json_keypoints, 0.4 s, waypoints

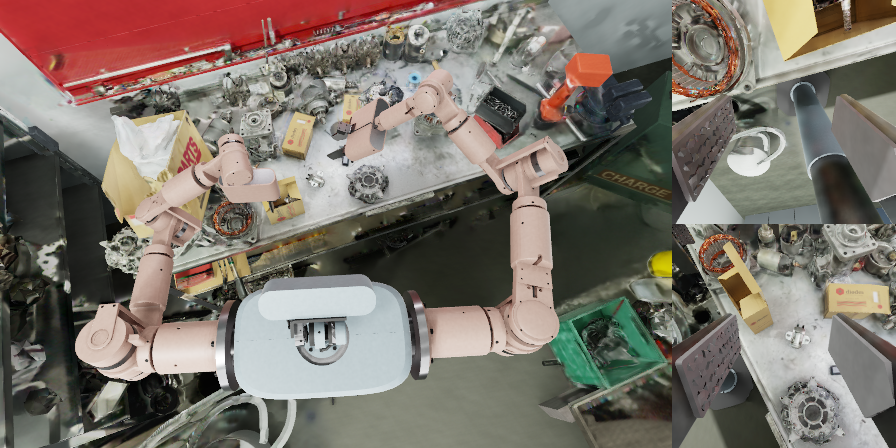R 534 -51 338, 15 61 -78, 97 -26 -1, 56. L 407 186 206, -8 -2 -100, 0 -100 2, 62. Camera -29 -20 1253, 34 -2 -94, -6 -100 0
{"right": {"points": [515.2, -124.0, 431.4, 496.7, -41.4, 338.2, 570.6, -60.9, 337.6]}, "left": {"points": [417.3, 188.3, 325.9, 407.5, 145.0, 207.0, 407.3, 227.2, 205.6]}}

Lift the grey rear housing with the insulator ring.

{"right": {"points": [515.0, -124.5, 426.7, 495.6, -42.3, 333.1, 570.1, -61.7, 332.3]}, "left": {"points": [459.0, 99.5, 384.4, 447.0, 46.6, 269.7, 411.1, 121.2, 268.9]}}
